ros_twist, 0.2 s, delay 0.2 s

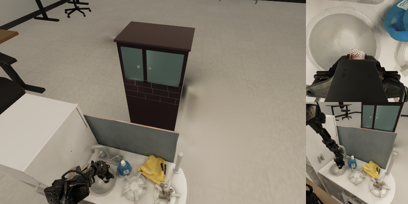R 281 161 53, 1 0 -100, 19 -98 0, 22. Camera 126 -159 902, 63 25 -73, 36 -93 0

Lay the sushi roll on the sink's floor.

twist: {linear: {x: -0.004, y: 0.023, z: -0.075}, angular: {x: 0.01, y: -0.01, z: -0.01}}
gripper: {position: 0.000}
